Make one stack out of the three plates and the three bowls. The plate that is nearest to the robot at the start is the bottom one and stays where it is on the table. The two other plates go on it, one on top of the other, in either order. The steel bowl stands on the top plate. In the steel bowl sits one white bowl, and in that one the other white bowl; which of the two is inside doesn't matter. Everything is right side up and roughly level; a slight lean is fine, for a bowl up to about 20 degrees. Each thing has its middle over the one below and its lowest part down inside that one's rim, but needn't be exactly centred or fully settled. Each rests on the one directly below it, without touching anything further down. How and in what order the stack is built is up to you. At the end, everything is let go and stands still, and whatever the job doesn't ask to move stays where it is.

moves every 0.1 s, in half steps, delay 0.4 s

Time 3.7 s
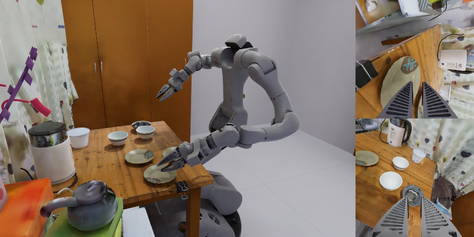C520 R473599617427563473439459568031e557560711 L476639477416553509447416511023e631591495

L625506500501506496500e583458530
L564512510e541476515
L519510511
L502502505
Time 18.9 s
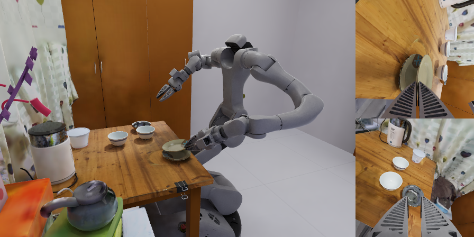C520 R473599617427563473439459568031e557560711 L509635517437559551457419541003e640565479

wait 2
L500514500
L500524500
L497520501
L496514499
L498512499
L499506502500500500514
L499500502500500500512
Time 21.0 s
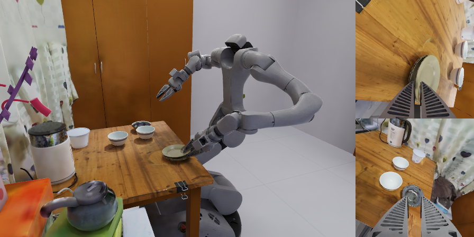C520 R473599617427563473439459568031e557560711 L509643515446573543446432549014e635562475

L547448470517500517530e551500529
L555438458523500525530
L562450456518500515529
L553452457511500506517
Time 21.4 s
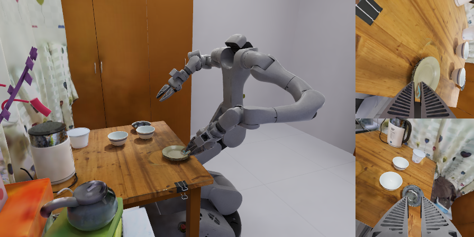C520 R473599617427563473439459568031e557560711 L512639511446573541447432551014e638558475

L531474479506500502508
L514500497
L504502501e501488496
Le499488496
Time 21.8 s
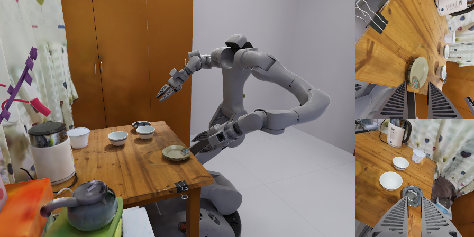C520 R473599617427563473439459568031e557560711 L521625502437560549457420542054e646558480

L503504497
L501502496
hold
hold
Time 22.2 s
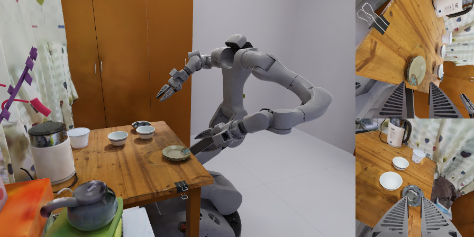C520 R473599617427563473439459568031e557560711 L524623501437559551458419541057e648556481

hold
hold
hold
hold
R494506504493504495500e509510499
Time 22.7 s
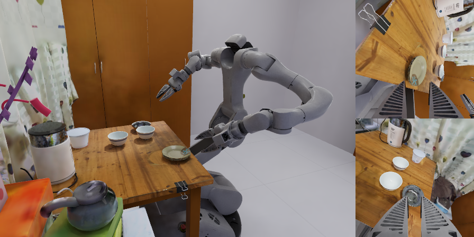C520 R473599617427563473439459568031e557560711 L524623501437559550457419541057e647556480

R474522512478518486500e522526493
R446540525456538474500e533548486
R421554536437552467500e543566475
R407568545425560465500e549578464
R403582552421564465500e547584453
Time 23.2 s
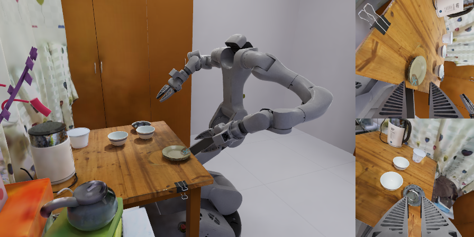C520 R472601617429565473440464571031e558562710 L524623501437559550457419541057e647555480

R410594555425564467500e538582446
R426596548435558473500e530572445
R444584537452546481500e522556450
R467554522470528489500e511534468
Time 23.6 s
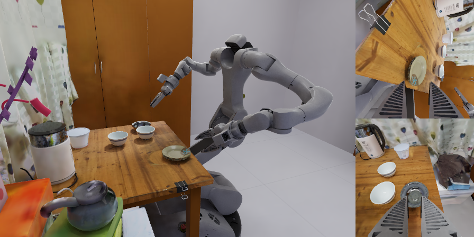C520 R457613623435569467468514594031e566574705 L524623501437559550457419541057e647555480

R485518507487512495500e503514486
R496502501
hold
hold
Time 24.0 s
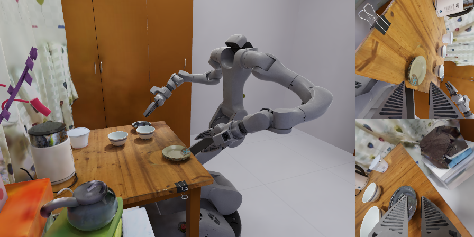C520 R443630632435566463507553584031e572587695 L524623501437559550457419541057e647555480

hold
R498508493
R497516486
R494520487
R494518487
R494516487
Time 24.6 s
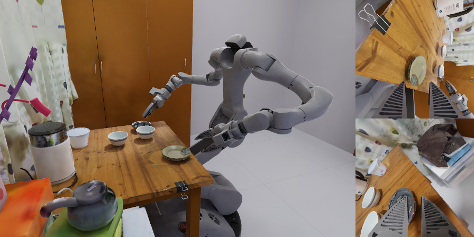C520 R442632632435566463510556582031e572589694 L524623501437559550457419541057e647555480

R492516487
R492518487
R492518487
R494516487
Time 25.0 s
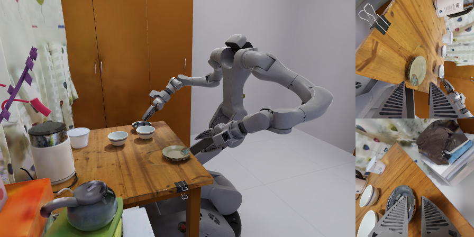C520 R441636629435566463510556582031e572590692 L524623501437559550457419541057e647555480

R495512490
R496506494499500502469
R496500499499500502469
R497500501502500501489
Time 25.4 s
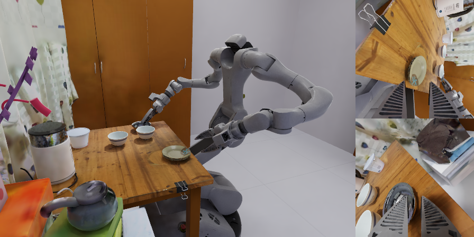C520 R441640626435566463510556582031e571592691 L524623501437559550457419541057e647555480

R497500501502500501491
R497500501500500500491
R499500502500500500491
R500478500
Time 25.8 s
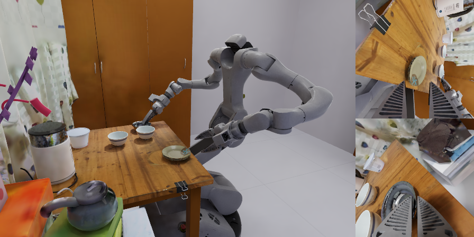C520 R440642625435566462510557582010e571592690 L524623501437559550457419541057e647555480

R500454500
R501424496499494502491
R506408494502488501491
R520410467503484499491
R532416441502482501491
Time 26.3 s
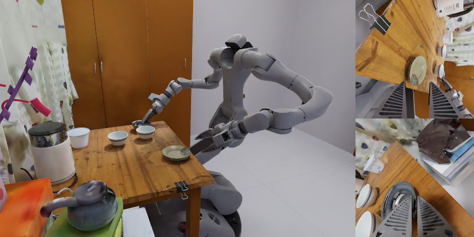C520 R439639625434566463511557582010e570592690 L524623501437559550457419541057e647555480

R534422429501482503491
R532430429501484503491e463458533
R517456457501490503491e475464527
R508490488
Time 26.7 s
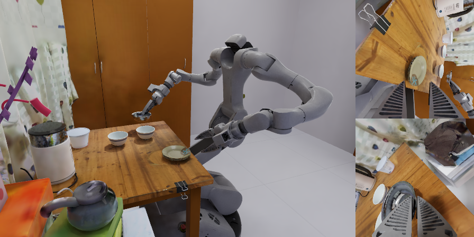C520 R442621621437566459505556582010e565588695 L524623501437559550457419541057e647555480

hold
hold
hold
hold
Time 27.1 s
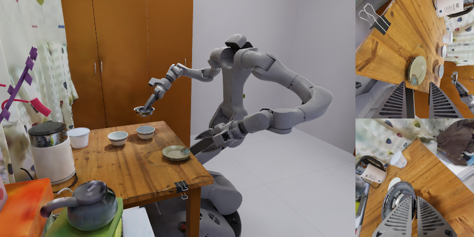C520 R447610611440565454497556583010e560582699 L524623501437559550457419541057e647555480

hold
hold
R500502494e496502499
R502506482498496499491e492508493
R503512461496494499491e484518486
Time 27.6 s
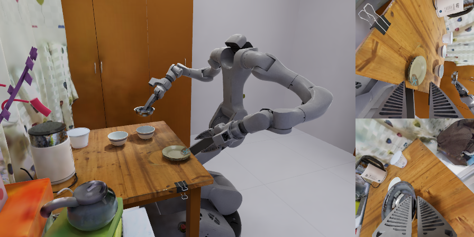C520 R447610611440565454497556583010e560582699 L524623501437559550457419541057e647555480

R504516442494490498491e475526476
R504516425492486499491e467532469
R506514406492480499491e458534462
R514512390492476499491e450534457
R516506378493474502491e445534451
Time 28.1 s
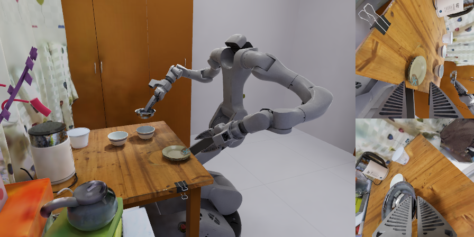C520 R449613605443566450495558582010e558584697 L524623501437559550457419541057e647555480

R523504370492472504491e442530448
R531500365494468506491e437526446
R542500364498466506491e431520443
R549498369500464506491e427512442
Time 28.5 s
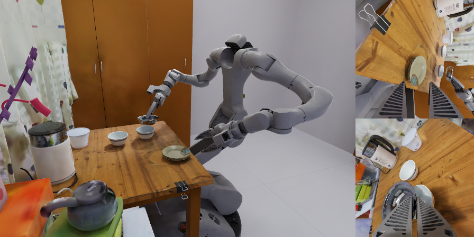C520 R454618585454564439484562577010e549591690 L524623501437559550457419541057e647555480

R549498381501464509491e428506445
R553500394502464511491e432498446
R554504409506464513491e433492450
R550508425509466512491e436488454
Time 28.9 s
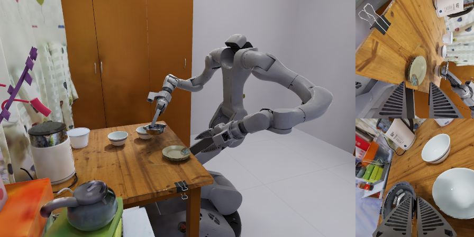C520 R465622557470562428466564569010e538596679 L524623501437559550457419541057e647555480

R542510441509470512491e443484458
R535512455509476512491e453484466
R526512469507480511491e463486474
R516508480506484508491e471488481
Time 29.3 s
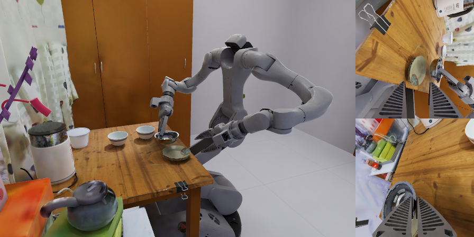C520 R480625537487564424446560559010e525596669 L524623501437559550457419541057e647555480

R508506488504492506491e481492487
R500502494e492496493
hold
R496500499
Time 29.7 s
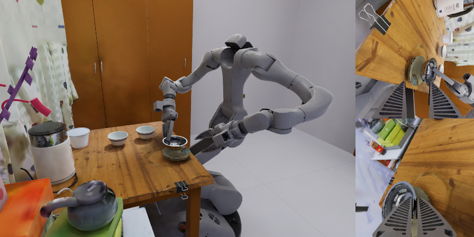C520 R488629529496568426433553552010e517593664 L524623501437559550457419541057e647555480

hold
hold
hold
hold
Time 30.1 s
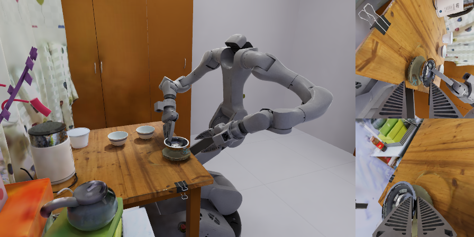C520 R489629528496568427431551551010e515593662 L524623501437559550457419541057e647555480

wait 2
R501510503
R501520504
R504528506
R504532506
R504526506
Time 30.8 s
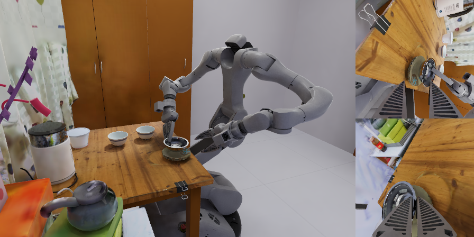C520 R489629528496568427431550552010e515593662 L524623501437559550457419541057e647555480

R503520503
R501514503501500498515
R502506501501500498515
R502502501501500498513
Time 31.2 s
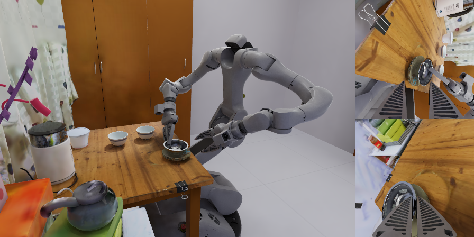C520 R489634529495568427430550551010e517593663 L524623501437559550457419541057e647555480

R504502501
R504502501
R504502501
R504502501
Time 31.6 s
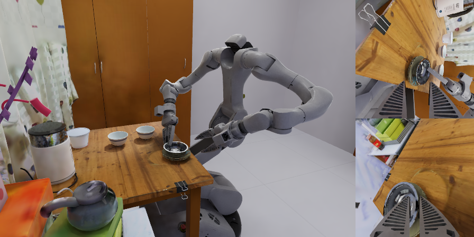C520 R489636529496569427431550552022e518594663 L524623501437559550457419541057e647555480

R495482509
R483462517
R464450530503508510500
R461450537505518517500
R468454537505526521500
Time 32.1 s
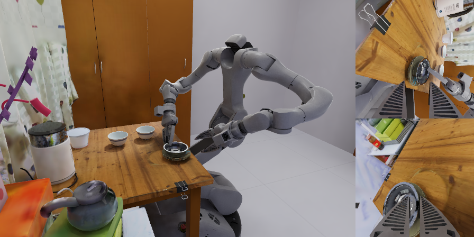C520 R489635529496569427431551552023e517593664 L524623501437559550457419541057e647555480

R473464539506528524500
R488478521503516514500e509494522
R496492505501506504500e498490512
R490496503
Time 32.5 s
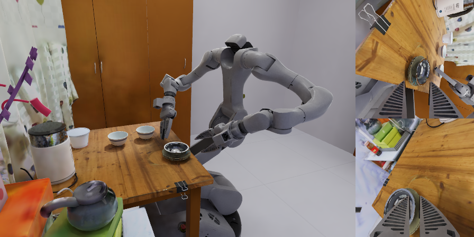C520 R483626535485570430432544559023e516591667 L524623501437559550457419541057e647555480

R493496502
R494498500
R494498500
R496498501
